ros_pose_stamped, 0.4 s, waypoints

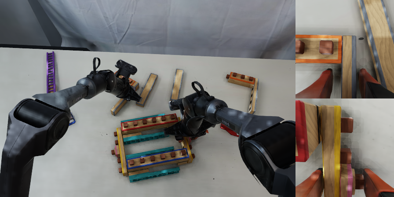R 331 -128 23, 2 -2 -100, 24 -97 2, 42. L 508 86 23, 44 -26 -86, -52 -85 -1, 30. Camera -7 -9 758, 55 3 -83, 5 -100 0
right_pose: {position: {x: 0.3310, y: -0.1281, z: 0.0230}, orientation: {x: 0.992, y: 0.123, z: 0.009, w: 0.010}}
right_gripper: {position: 0.0420}
left_pose: {position: {x: 0.5084, y: 0.0861, z: 0.0228}, orientation: {x: 0.929, y: -0.262, z: 0.254, w: 0.068}}
left_gripper: {position: 0.0297}

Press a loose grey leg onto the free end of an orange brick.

right_pose: {position: {x: 0.3310, y: -0.1281, z: 0.0230}, orientation: {x: 0.992, y: 0.124, z: 0.009, w: 0.010}}
right_gripper: {position: 0.0000}
left_pose: {position: {x: 0.5081, y: 0.0827, z: 0.0187}, orientation: {x: 0.929, y: -0.263, z: 0.251, w: 0.070}}
left_gripper: {position: 0.0254}
